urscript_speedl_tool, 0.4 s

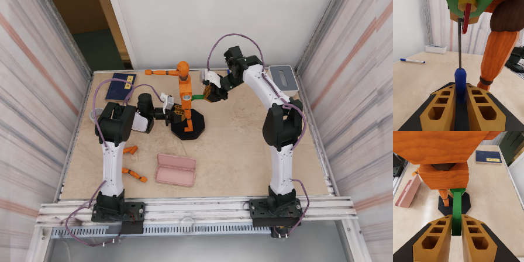R 38 738 587, -73 69 -1, -1 0 100, 14. L -53 850 578, 100 3 4, 4 -15 -99, 15. Camera 939, 0 87 50, 100 0 0

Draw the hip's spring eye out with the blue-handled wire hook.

speedl(in_tool([0.000, 0.000, 0.000, 0.00, 0.00, 0.00]), a=5) # right
rq_move(255) # right
speedl(in_tool([0.001, 0.001, 0.000, -0.01, 0.00, 0.01]), a=5) # left
rq_move(255) # left
